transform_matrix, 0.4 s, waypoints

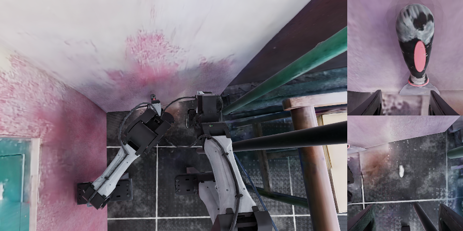R 269 -204 406, 35 -7 -93, -10 -99 3, 62. L 363 -2 167, 79 15 -59, 10 -99 -11, 47. Camera 160 -66 1132, 16 -5 -99, -8 -100 3
right matrix: 0.932 -0.099 0.350 0.269 -0.080 -0.995 -0.067 -0.204 0.354 0.035 -0.934 0.406; gripper: 0.062
left matrix: 0.600 0.103 0.793 0.363 -0.029 -0.988 0.150 -0.002 0.799 -0.113 -0.590 0.167; gripper: 0.047

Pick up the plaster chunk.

right matrix: 0.878 -0.227 0.423 0.283 -0.178 -0.972 -0.151 -0.196 0.445 0.057 -0.894 0.306; gripper: 0.068
left matrix: 0.700 -0.302 0.647 0.313 -0.226 -0.953 -0.200 -0.008 0.678 -0.006 -0.735 0.207; gripper: 0.048
